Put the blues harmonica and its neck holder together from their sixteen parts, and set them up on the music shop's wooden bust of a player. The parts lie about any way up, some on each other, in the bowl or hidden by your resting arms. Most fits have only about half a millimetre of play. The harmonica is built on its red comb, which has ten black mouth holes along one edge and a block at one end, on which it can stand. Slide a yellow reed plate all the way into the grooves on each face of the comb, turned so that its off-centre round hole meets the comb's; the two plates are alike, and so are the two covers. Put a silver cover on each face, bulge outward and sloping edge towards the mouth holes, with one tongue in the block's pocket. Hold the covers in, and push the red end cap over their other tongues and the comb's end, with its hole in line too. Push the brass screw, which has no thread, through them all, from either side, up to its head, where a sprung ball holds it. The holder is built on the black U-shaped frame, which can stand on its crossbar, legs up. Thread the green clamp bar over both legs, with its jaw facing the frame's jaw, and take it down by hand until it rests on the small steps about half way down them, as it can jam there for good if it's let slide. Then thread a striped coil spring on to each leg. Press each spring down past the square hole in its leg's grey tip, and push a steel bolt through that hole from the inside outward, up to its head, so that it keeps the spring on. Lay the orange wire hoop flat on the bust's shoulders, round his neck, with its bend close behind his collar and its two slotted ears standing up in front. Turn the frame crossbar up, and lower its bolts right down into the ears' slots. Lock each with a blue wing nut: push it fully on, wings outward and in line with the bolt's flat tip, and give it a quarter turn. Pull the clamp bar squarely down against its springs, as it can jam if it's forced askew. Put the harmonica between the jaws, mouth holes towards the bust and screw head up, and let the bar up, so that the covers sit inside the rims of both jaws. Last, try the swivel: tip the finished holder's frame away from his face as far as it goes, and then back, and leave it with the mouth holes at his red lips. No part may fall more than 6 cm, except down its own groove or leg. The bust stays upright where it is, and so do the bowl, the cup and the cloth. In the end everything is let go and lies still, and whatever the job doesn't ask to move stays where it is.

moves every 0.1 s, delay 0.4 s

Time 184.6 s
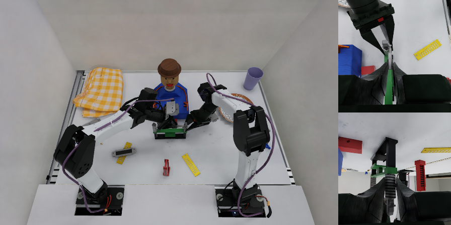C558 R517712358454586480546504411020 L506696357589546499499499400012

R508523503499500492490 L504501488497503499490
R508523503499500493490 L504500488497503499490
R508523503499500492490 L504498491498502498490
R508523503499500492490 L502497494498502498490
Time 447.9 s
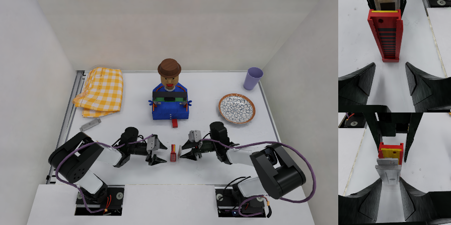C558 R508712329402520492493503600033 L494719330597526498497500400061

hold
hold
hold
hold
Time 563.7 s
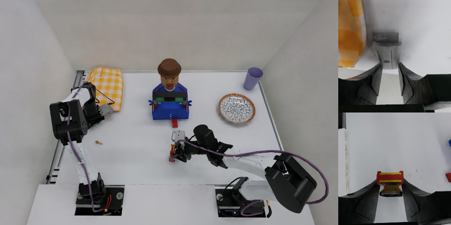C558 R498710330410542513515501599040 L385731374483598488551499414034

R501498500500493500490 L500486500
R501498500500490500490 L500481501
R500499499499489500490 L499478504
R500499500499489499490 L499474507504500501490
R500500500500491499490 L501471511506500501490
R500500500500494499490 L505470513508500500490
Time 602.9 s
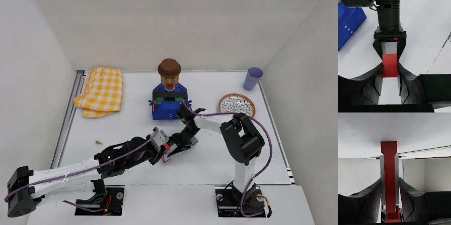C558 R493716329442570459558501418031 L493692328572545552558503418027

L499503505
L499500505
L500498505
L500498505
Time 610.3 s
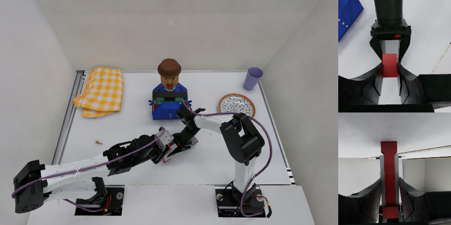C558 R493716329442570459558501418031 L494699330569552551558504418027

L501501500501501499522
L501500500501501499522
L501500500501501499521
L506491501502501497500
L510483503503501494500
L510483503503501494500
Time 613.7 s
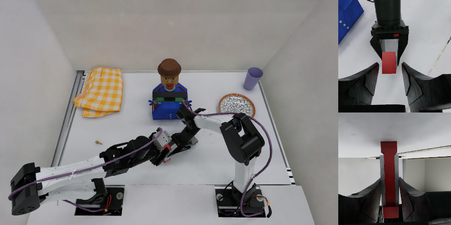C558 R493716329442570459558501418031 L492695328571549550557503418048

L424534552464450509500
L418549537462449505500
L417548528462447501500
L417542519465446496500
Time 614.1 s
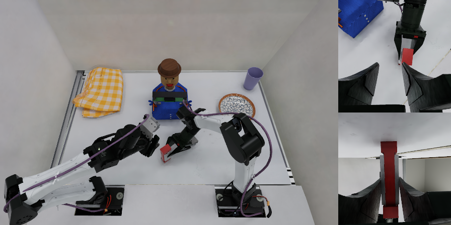C558 R493716329442570459558501418031 L480685338557555561574498433048

L417538515467444494500
L415537504468442491500
L415536496469440489500
L417535484470439487500
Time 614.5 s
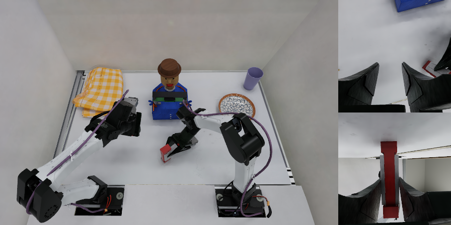C558 R493716329442570459558501418031 L454697355518579559598490484048

L420533475470438485500
L430529468473442485500
L439526465475445484500
L467517471482463488500
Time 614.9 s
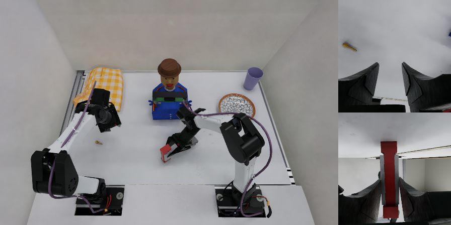C558 R493716329442570459558501418031 L426707360494593537588488545048

L489509479487479492500
L505503487492491495500
L509500491494495496500
L506501491494496496500
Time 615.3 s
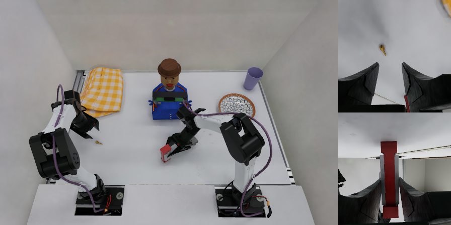C558 R493716329442570459558501418031 L400716355491599510547495588048

L505501491494497497500
L504502492495498497500
L503503494496498498500
L502502496497499499500
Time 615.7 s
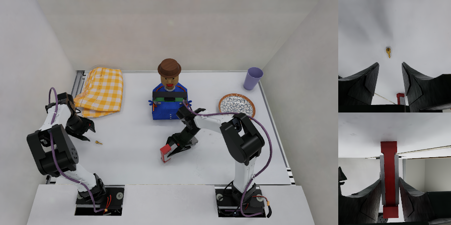C558 R493716329442570459558501418031 L399717353494600506537497593048

L501501498
hold
hold
hold
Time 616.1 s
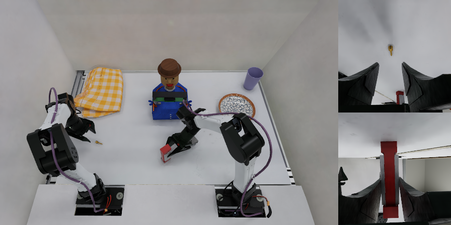C558 R493716329442570459558501418031 L399717352496600502535500594048

hold
L502505501502500502491
L503510501502500503491
L504515500503500505494
L504519497502499506500
L501515495502498506500
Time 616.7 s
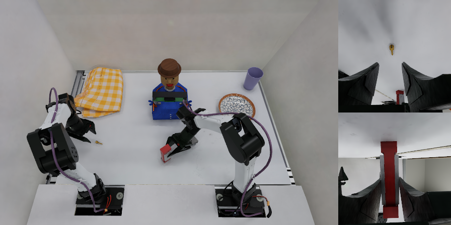C558 R493716329442570459558501418031 L400717351496600500534501594047

L497508497502498505500
L494505499503498505500
L494506498502499504500
L494508496501499504500
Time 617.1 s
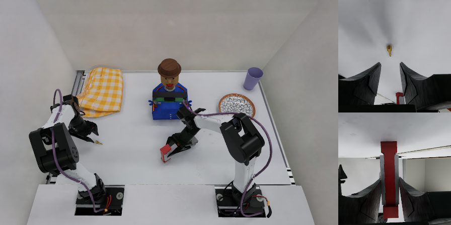C558 R493716329442570459558501418031 L403721351496600501535501594039

L494510494501499504500
L494511493500499504500
L494512493500499503500
L494512494500499503500
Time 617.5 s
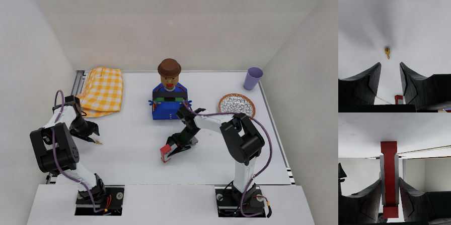C558 R493716329442570459558501418031 L403722352494600503534499594039

L494513494499499503500
L495515493499499503500
L495516492498499503500
L495517492498499503500
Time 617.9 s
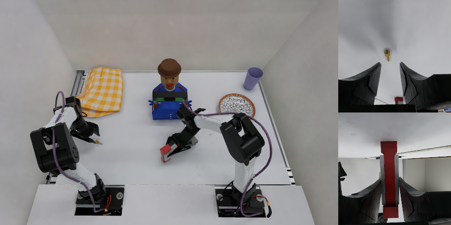C558 R493716329442570459558501418031 L402724353494600504534499594039

L495517492498499502500
L495517492498499502500
L495517492498499502500
L496514492498499502500
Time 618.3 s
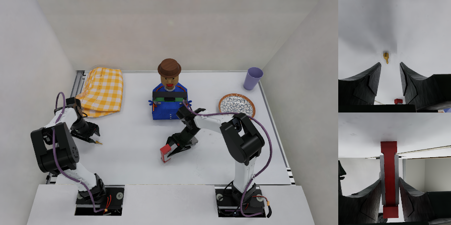C558 R493716329442570459558501418031 L402725353493600505534498594039

L496512492498499502500
L496509492498499502500
L496509491498499502500
L496509490498499502500
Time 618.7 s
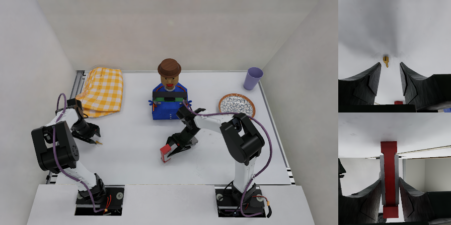C558 R493716329442570459558501418031 L402728353493600505534498594039

L496509490498499502500
L496507491498499502500
L496503496
L496501499
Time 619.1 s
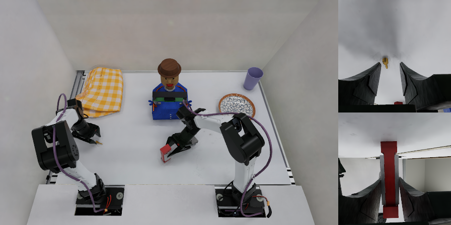C558 R493716329442570459558501418031 L402728353493600505534498594039

L498500500
hold
hold
hold
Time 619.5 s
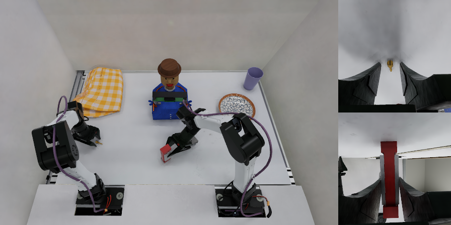C558 R493716329442570459558501418031 L401730351492600503533500594039

L500500499500500500461
L500499499500500500461
L500500499499500500475
L501499498499500500491
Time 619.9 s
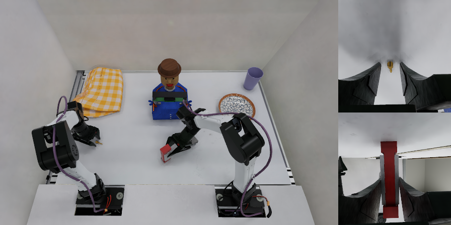C558 R493716329442570459558501418031 L401731351491600503533500594039

L501499498499500500491
L501500498499500500491
L500500499
hold
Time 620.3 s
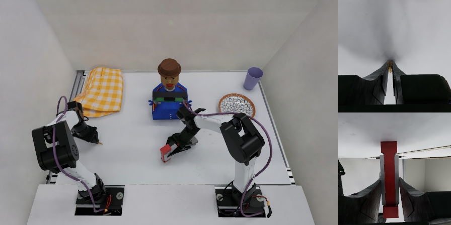C558 R493716329442570459558501418031 L401731351491600504533500594010

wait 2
L500488500
L500476500
L516463509502513499491
L532450523506526498491
L553445534511544496491
L571446535512555493491
L581450524510562491491
L584452515509564489491
L585451504509566489491
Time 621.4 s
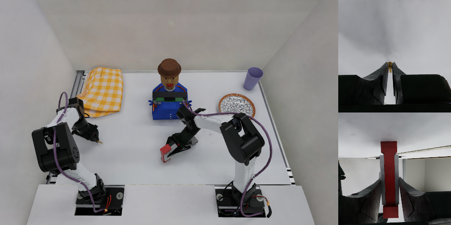C558 R493716329442570459558501418031 L405723353491600503544501590010

L586450496509567488491
L585449486510567488491
L585448480510567487491
L581448471510567486490
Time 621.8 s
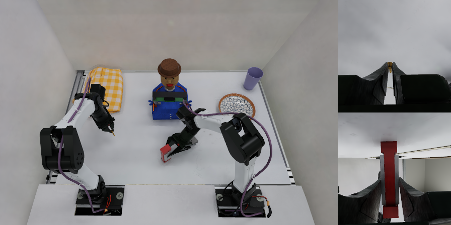C558 R493716329442570459558501418031 L428711359500599512586493550010

L579447465510567486490
L575447456510568485490
L571448449510568484490
L564454445508568484490
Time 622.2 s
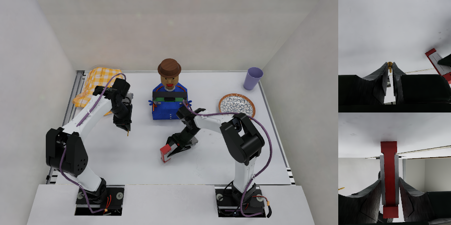C558 R493716329442570459558501418031 L452700355516598512598486487010

L557460443507568484490
L549475446506568488490
L544488449505568492490
L537503457506564498491
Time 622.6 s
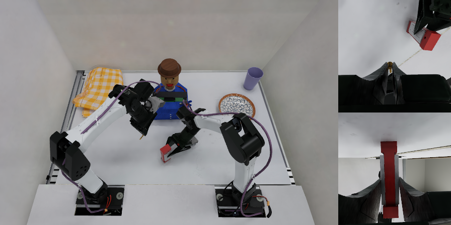C558 R493716329442570459558501418031 L473688342529596503568482429010

L532514464506560502490
L525516475507551504490
L521514484509543504490
L519511492510536504490
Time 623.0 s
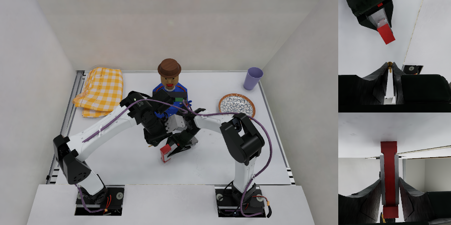C558 R493716329442570459558501418031 L486683326532594489510485402010

L520509495510532503490
L521508496510529503490
L522507497509527503490
L523506497508525503490
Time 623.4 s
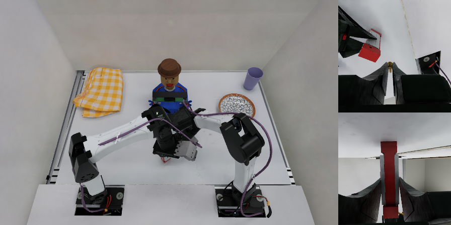C558 R493716329442570459558501418031 L492689317516597482464489408010

L524505497508523502490
L524506496507522502490
L523507496507522502490
L520511499505518501490
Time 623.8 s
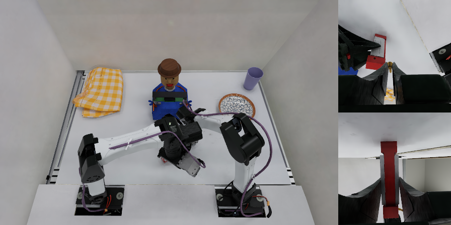C558 R493716329442570459558501418031 L496693316505599490440495420010

L516514502504515500490
L511515506502510498490
L506518507501507498490
L504516504499504498490
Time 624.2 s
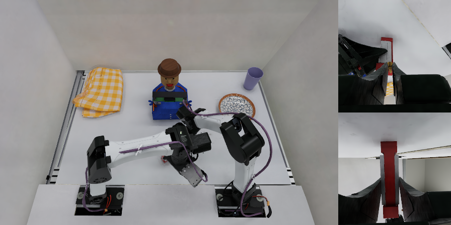C558 R493716329442570459558501418031 L500697315498600497426497433010

L506509501498503497490
L508502500498502496490
L508500499498502496490
L507500498498502497490
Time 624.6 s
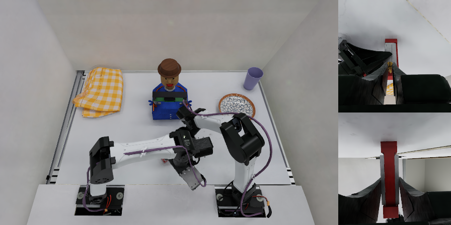C558 R493716329442570459558501418031 L501701317496600502420498440011

L506500498498502497490
L505500498498502498490
L504500498
L503500498
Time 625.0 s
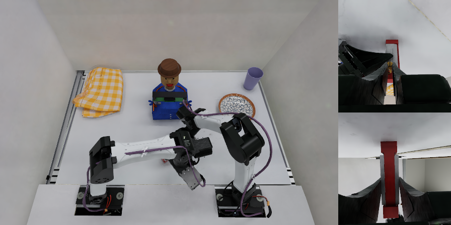C558 R493716329442570459558501418031 L501702317497600502420499440011

L502500498
L502500498
L502499498
hold
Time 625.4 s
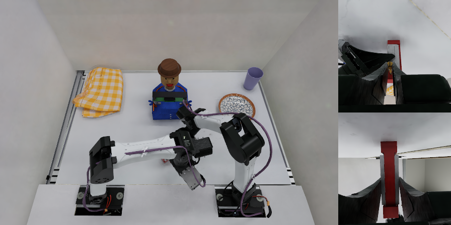C558 R493716329442570459558501418031 L502702318498600502419500442011

hold
hold
hold
hold
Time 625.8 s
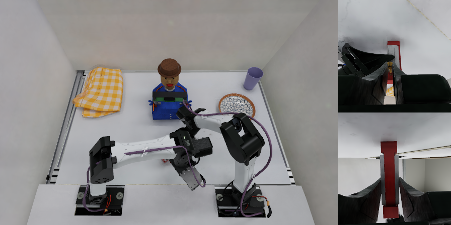C558 R493716329442570459558501418031 L502703317498600501419499442011

hold
hold
hold
hold
hold
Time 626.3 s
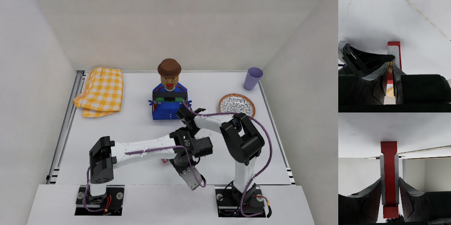C558 R493716329442570459558501418031 L503702317499600501419500442011

L497502500499500501490
L496501501498500501490
L495501501
L495501502
L494501502
L494501502
L494501502498501502490
L493501502
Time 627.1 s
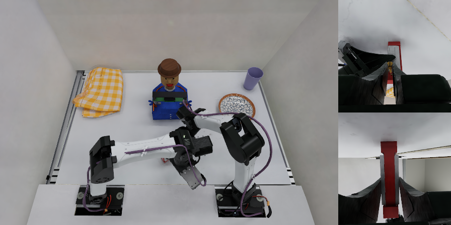C558 R493716329442570459558501418031 L503702317499600500419500441011

L493501502
L493501502
L493501503
L492501503498501502490
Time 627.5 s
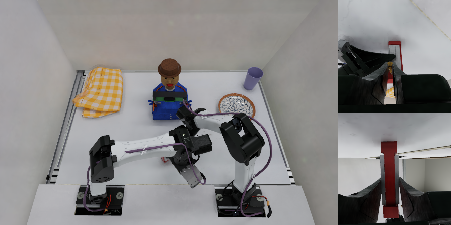C558 R493716329442570459558501418031 L502702318499600499419499441011

L493500502498501502490
L493500501
L493500502
L493500502500501503490
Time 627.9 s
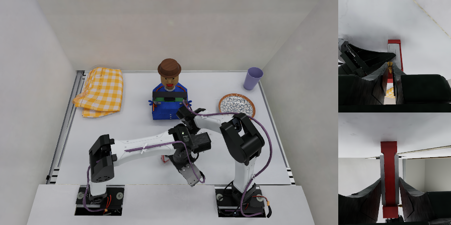C558 R493716329442570459558501418031 L502702319499600499419498441011

L493500502
L493500502
L493500502
L494500502
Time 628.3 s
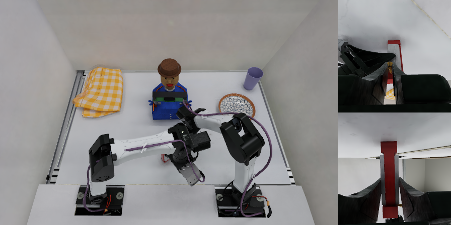C558 R493716329442570459558501418031 L502703319499600497419498441011

L495500501
L495500501
L495500501
L497500502
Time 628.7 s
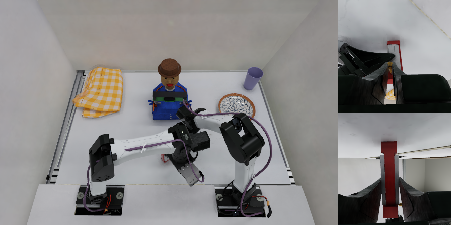C558 R493716329442570459558501418031 L501703319499600496418497442011

hold
hold
hold
L501501497
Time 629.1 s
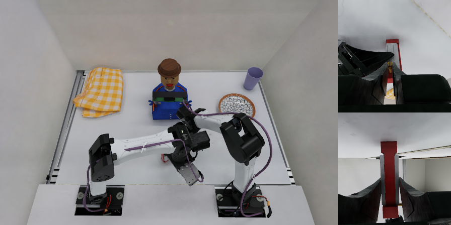C558 R493716329442570459558500418031 L500702320498600497419496442011

L501501497
L501501497
L501501497
L501501498
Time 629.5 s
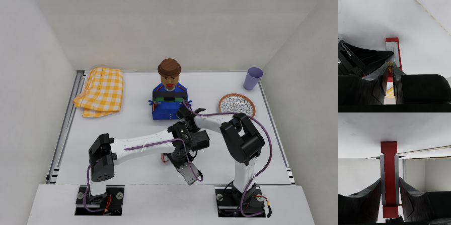C558 R493716329442570459558500418031 L500702320497600497419496442011

L501501498
hold
R500500499 L499500501
R501500499499500499490 L497500504501500501490
R501500498 L495500506
R501500497 L494500506501500502490
R502500497 L492500508
R502500497499499499490 L491500509501500503490
R502500496 L490500510501500503490
R503500496 L490500508501501503490
R503500495 L490500508501501503490
R503500495498499498490 L489499508501501504490
R504500494498499498490 L490499508501501504490
R504500493498498498490 L490499507501501504490
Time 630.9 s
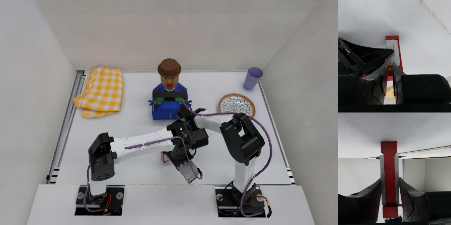C558 R493716329442570459558501418031 L499702322496600497420496441011

R504500493497498498490 L490499507502501504490
R505500492497498498490 L489499506502501504490
R505500492497498498490 L490498506502501504490
R504500493497499498490 L490498506502501504490
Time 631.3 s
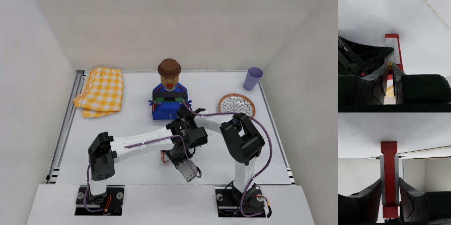C558 R494716329442570459558501419031 L498702323496600497420495441011

R503500495497500498490 L493499503501501503490
R503500498498500499490 L495499501500502502490
R502500498 L495499501
R501500500498501499490 L497499499499502501490
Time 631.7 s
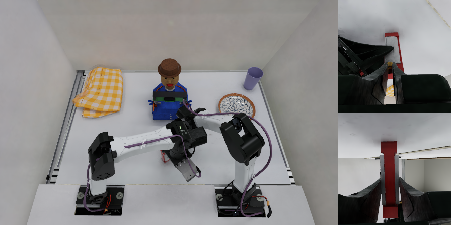C558 R494716328442570459559501419031 L498703324495600498420495441011

R500500500499501500490 L499500498
R499500500 L500500498499502500490
R498500500 L500500497
R498499500
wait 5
L499500499499501500524
L499500499499501500524
L500500499499500500522
hold
L502499501
L503499501
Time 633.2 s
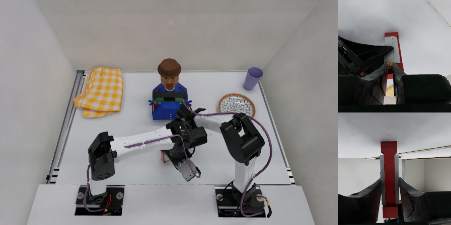C558 R494716328442570459558500419031 L497703324495600498419494442022

L503499501
L504499501
L503499501
L503499501
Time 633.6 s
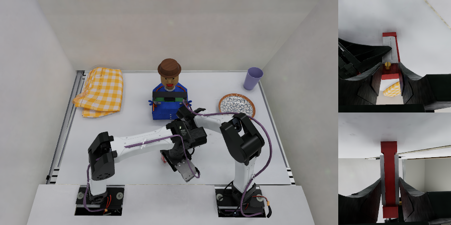C558 R494716329442570459558500419031 L497703323494600497419493442033

L503499500
L504499500
L504499500
L503499501
L503499501
L503499501
L503499501
L503499501
L502499501
L502499501
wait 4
